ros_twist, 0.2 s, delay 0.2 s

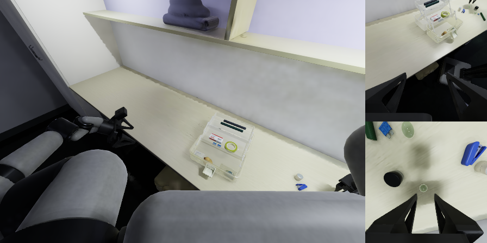R 256 -605 50, 0 0 -100, 92 39 0, 38. L 462 292 200, 22 -71 -67, -94 -33 4, 90. Base. Camera 62 58 683, 71 1 -71, 1 -100 0

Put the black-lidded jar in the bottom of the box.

right_twist: {linear: {x: -0.029, y: 0.012, z: -0.050}, angular: {x: -0.27, y: -0.09, z: 0.00}}
right_gripper: {position: 0.040}
left_twist: {linear: {x: 0.000, y: 0.000, z: 0.000}, angular: {x: 0.00, y: 0.00, z: 0.00}}
left_gripper: {position: 0.090}
cmd_vel: {linear: {x: 0.000, y: 0.000}, angular: {z: 0.00}}
